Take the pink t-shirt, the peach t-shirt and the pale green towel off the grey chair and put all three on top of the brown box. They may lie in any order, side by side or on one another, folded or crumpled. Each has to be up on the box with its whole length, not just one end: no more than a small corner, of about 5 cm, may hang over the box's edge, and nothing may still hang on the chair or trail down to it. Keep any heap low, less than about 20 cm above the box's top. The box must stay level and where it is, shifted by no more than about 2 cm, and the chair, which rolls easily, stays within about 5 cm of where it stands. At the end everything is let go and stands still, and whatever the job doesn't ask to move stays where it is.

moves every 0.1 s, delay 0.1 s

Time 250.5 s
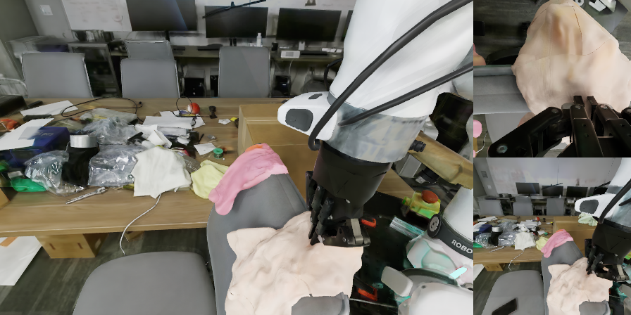C536 R529578303497600500511501401007e641470319

R502490506501501497494
R502478506500500497494
R502466506500500497494
R501446505500500497494
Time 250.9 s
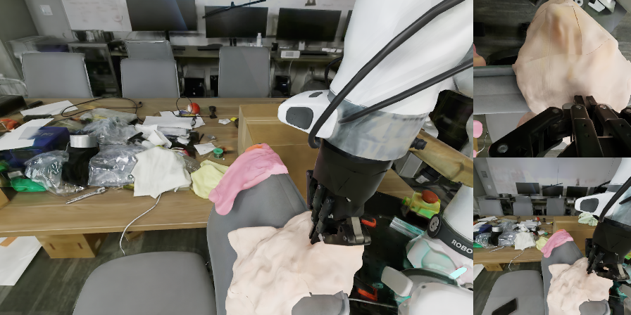C536 R529577303497600500510500401006e642470319

R501430504
R501417504
R501409505
R500406507
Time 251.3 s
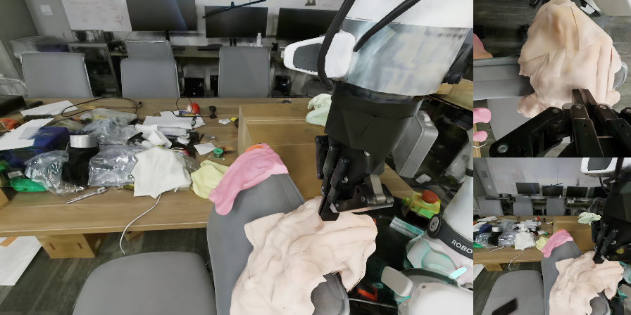C536 R530563302498600499509499400006e647471319

R500405508502499498494
R500407514503499498494
R500408519503499498494
R502413528503499498494
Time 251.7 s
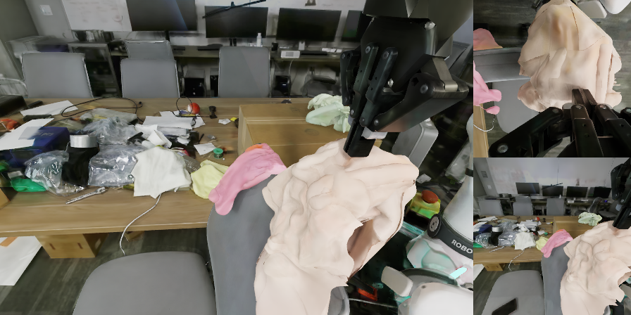C536 R530534302497600499510499400006e650472319

R503416535502499497494
R504428539502499497494
R503438541502499497494
R501453535502498496494
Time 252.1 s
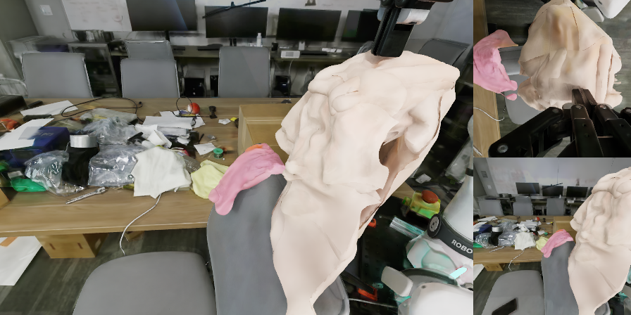C536 R533511310496600499509499400006e650472320

R500464530502498496494
R498477521502498496494
R497485515502498497494
R497490511502498497494
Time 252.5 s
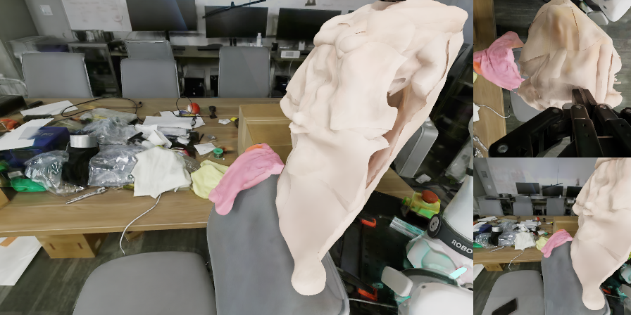C536 R534503316497600499509499400006e648471321

R498492510502499497494
R499492510502499497494
R499492510502499497494
R499493509502499498494
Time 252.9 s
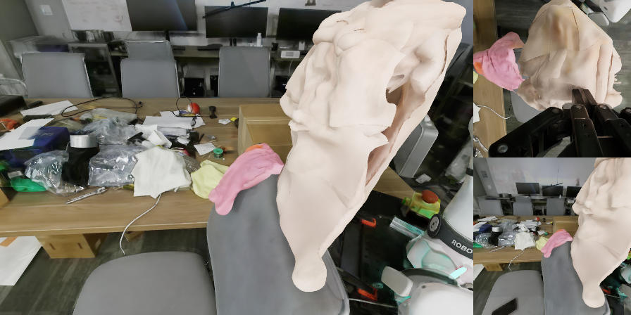C536 R533502317498600499509499400006e647471321

R498495506
R499497503
hold
hold
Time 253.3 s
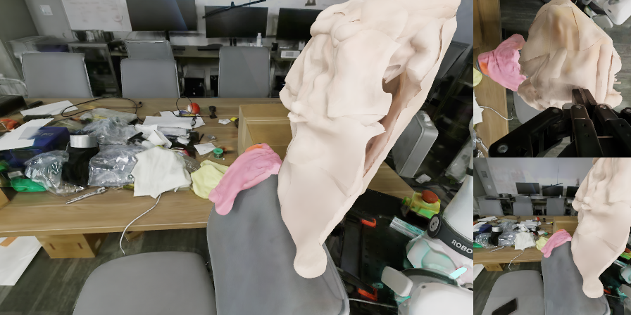C536 R533500319500600501510501401006e644470321

hold
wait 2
R502501509500503500494
R503501519500505500494
R504501541500512500494
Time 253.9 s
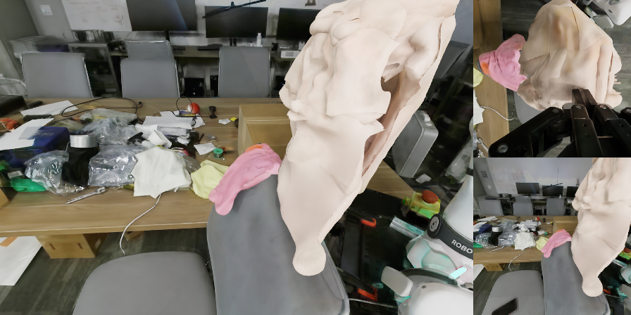C536 R533500320500600501509501400006e644470321

R506502558499517500494
R507502572499521501494
R508503579499524501494
R508504580499525501494
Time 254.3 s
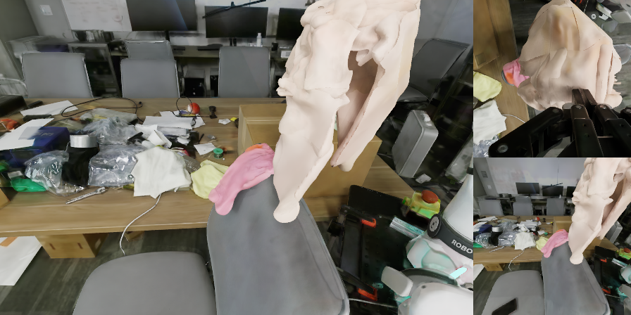C536 R533500335500600501497501400006e644470321

R506505580500526500494
R504506580500527501494
R500505581500527501494
R500505582500527501494
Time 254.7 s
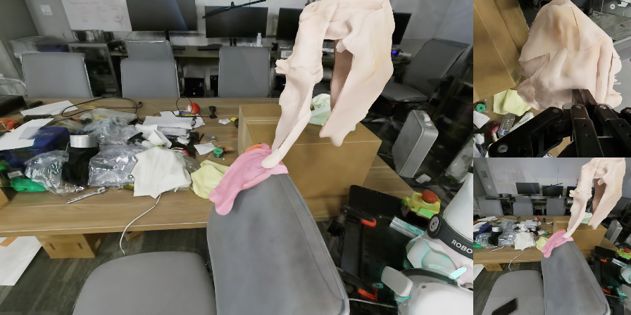C536 R539501364501600501469501405006e641469322

R500505583500527501494
R502506584500527502494
R504507584501527502494
R507508584501528501494
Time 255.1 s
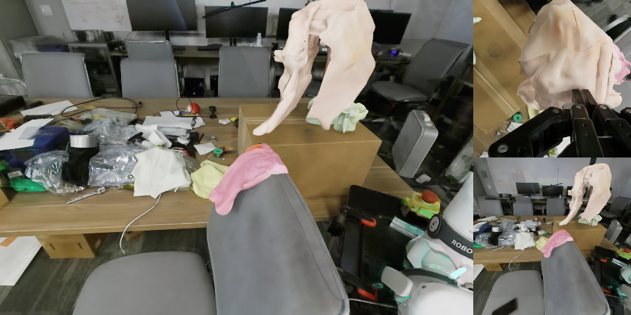C536 R542502390501600500445501416006e634468325

R509509583501528501494
R511510583501529501494
R513511583501529501494
R515512583501529501494
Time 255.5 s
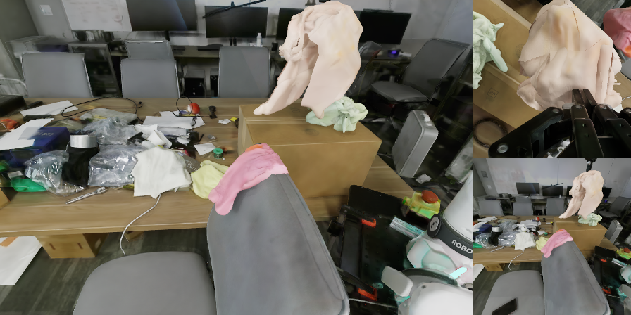C536 R548505411501600500427501432006e628467330

R516513583501529501494
R516514583501528501494
R515514582501528502494
R513521579500530503494
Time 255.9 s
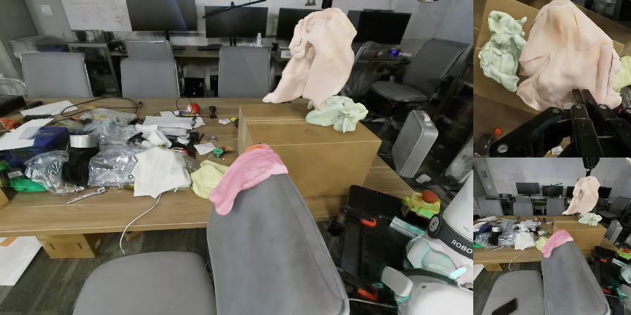C536 R559509439503600501409503458006e618469341

R511527576500531503494
R506538563500524503494
R501547550501516503494
R495555532501509503494
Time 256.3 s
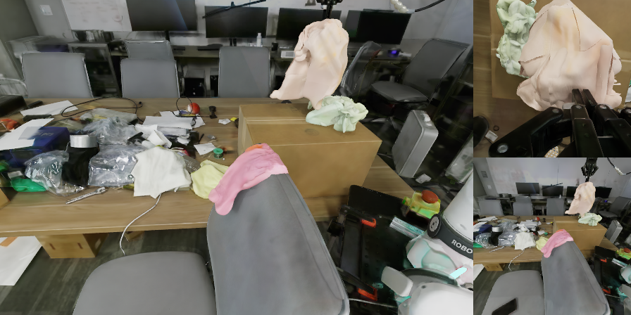C536 R566516458503600500402503481006e610472351

R492559518501506504494
R491563506500504504494
R492565499500504505494
R493567496500503505494
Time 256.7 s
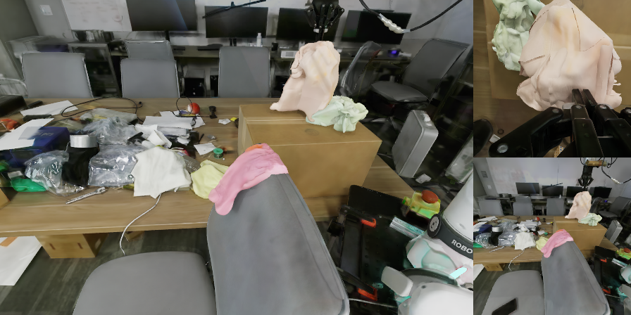C536 R567535467505600500401505486006e607474356

R493568494500503506494
R493566493500503506494
R493563493501503505494
R493554494501503505494
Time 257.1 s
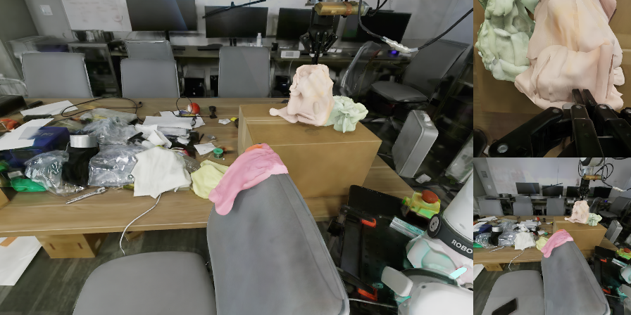C536 R568554468505600500401505487006e606474356

R493546494501503505494
R492540493500502505494
R492537494500502505494
R493534494500502505494
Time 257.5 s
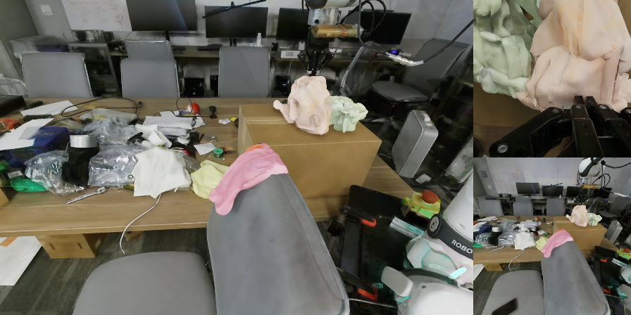C536 R569568467505600500401505487006e605475357

R493532495501502505494
R493523496501502504494
R493515496500502504494
R493508496500502505494
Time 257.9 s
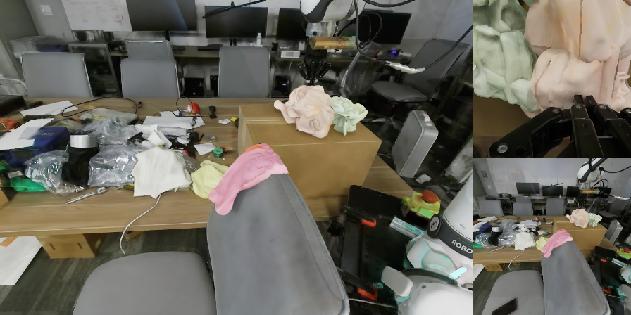C536 R569575467505600500401505488006e604476358

R492505496501501505494
R493505496501501505494
R493505496501501505494
R494504495500501504494
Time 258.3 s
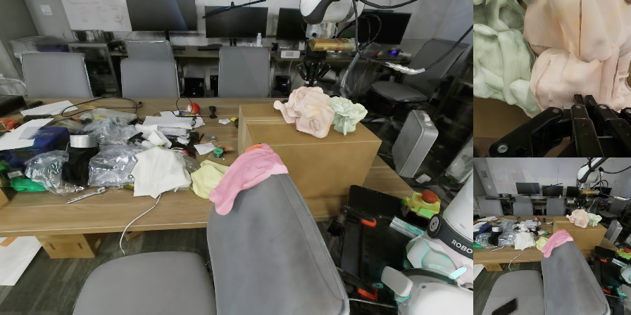C536 R568576467503600500401503488006e604476359

R496502495
R498499496
R499498496
R500498497
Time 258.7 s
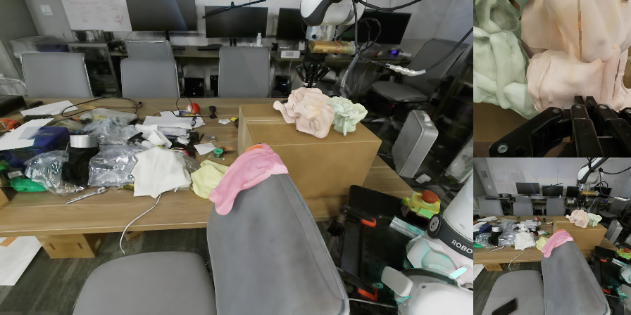C536 R567577467501600500401501489006e604476358

R500499498
hold
hold
hold
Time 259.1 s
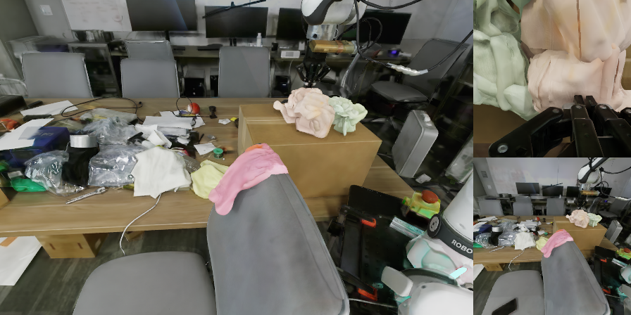C536 R567577466500600500401500489006e605475358

hold
R500500501500500499540
R500500501500500499540
R500499501500500499540
R500499501500501499533
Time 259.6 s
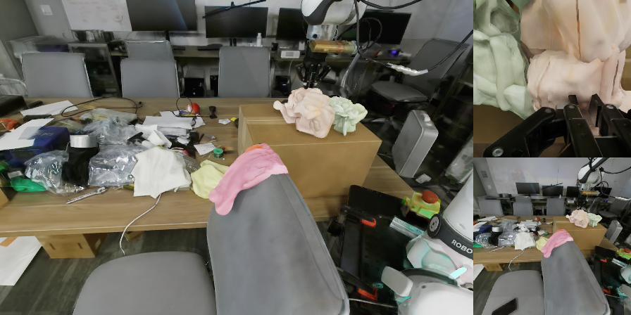C536 R567577466500600500401500489017e605475358

R501490501500501499523
R501481501500501499513
R501462501
R501446499
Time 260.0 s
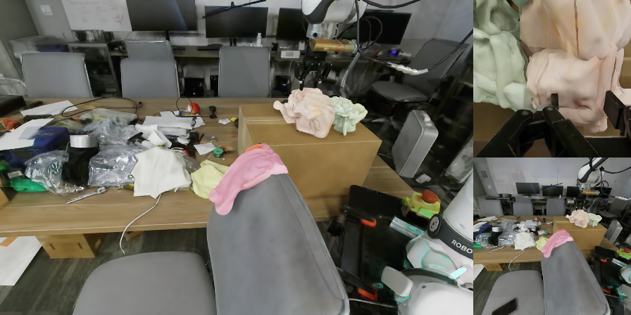C536 R566575466500600501401500489050e605475357

R499436492
R498432486
R493443472500492497500
R487455461500484496500
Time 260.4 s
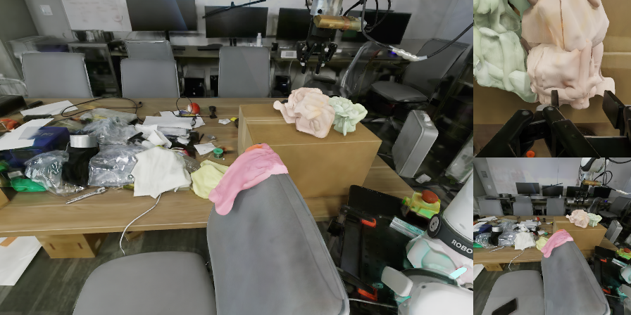C536 R565558464497600501401498487050e609473353

R480474444500475496500
R476489432499469496500
R475501421499466496500
R476506416500465497500
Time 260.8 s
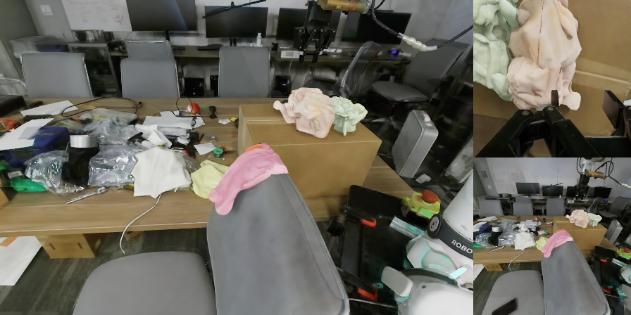C536 R557548453498600501405498468050e614470346

R477506415500465497500
R477506416501465498500
R477505419502465499500
R477506421503465499500
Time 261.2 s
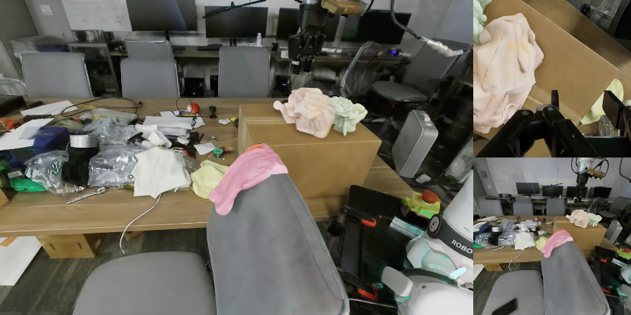C536 R545550424500600498426499433050e623468335

R476506423503465500500
R475506424503465500500
R474506426503464500500
R473506427503465500500
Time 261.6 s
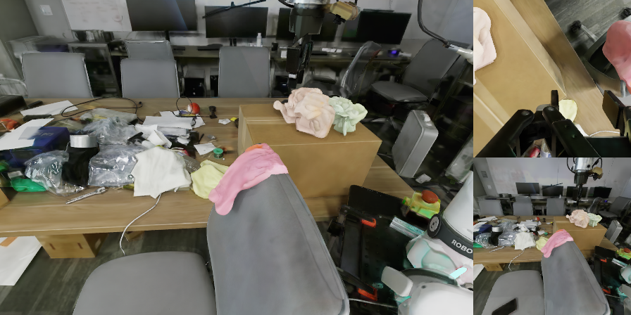C536 R536551399500600499455499411050e630468328

R472507428502465500500
R471507429502465500500
R475516439501468501500
R478525449500472501500
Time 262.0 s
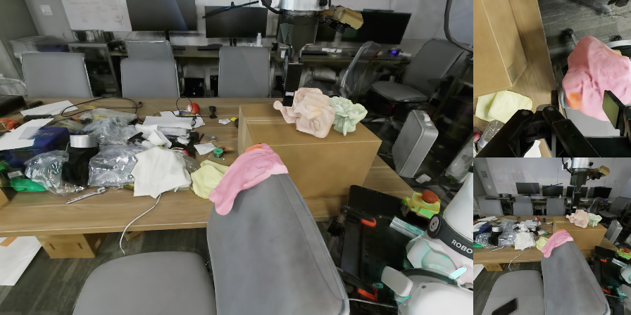C536 R528553378501600501486501401050e633468326

R486538466499482501500
R491547479499491501500
R494544491499496501500
R496539497
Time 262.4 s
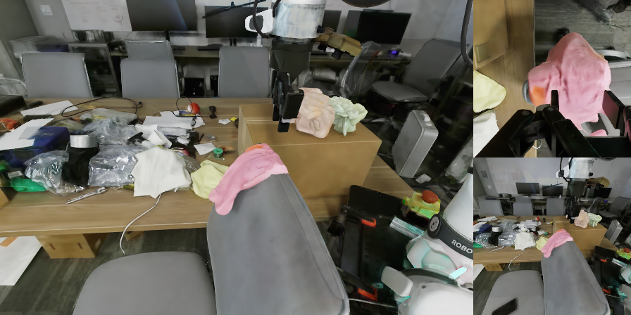C536 R523562364500600502509502400050e633468326

R496524499
R496512500
R495504500
R495500500
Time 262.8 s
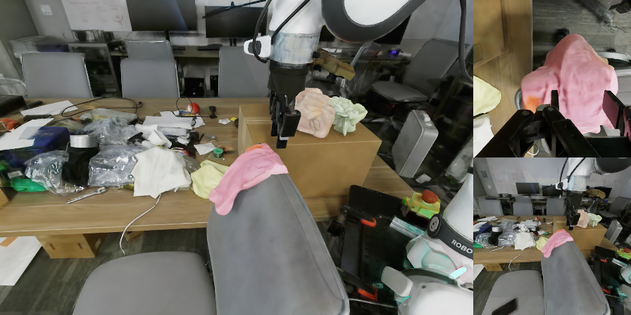C536 R523571363500600502510502401050e630468327

R496500500
R497501500
R498501501
hold
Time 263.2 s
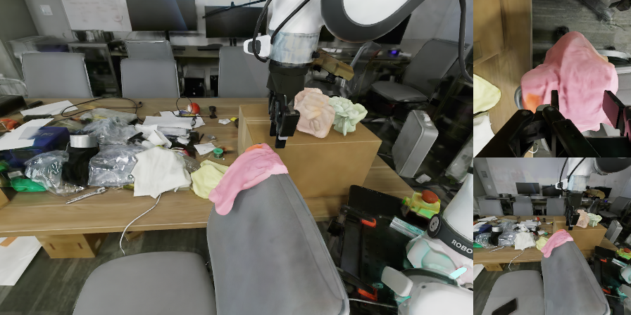C536 R522571363500600501510502401050e630467327

hold
hold
R498498500
R499498500
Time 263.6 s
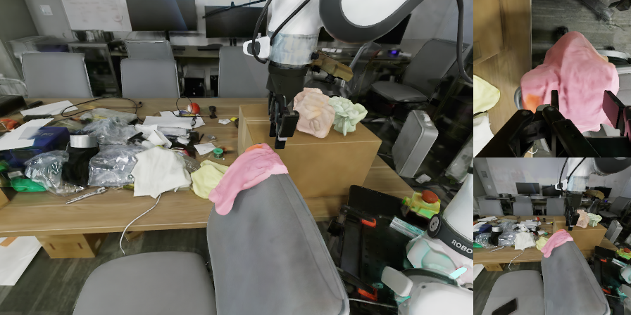C536 R522572363500600501510501401050e629467327

hold
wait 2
R501503500
R500506500
R500508500
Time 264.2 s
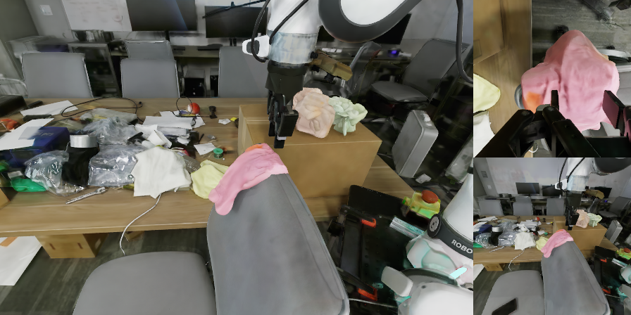C536 R522572364499600501510501401050e629467327

R500509500
R499510500
R499510500
R500511500
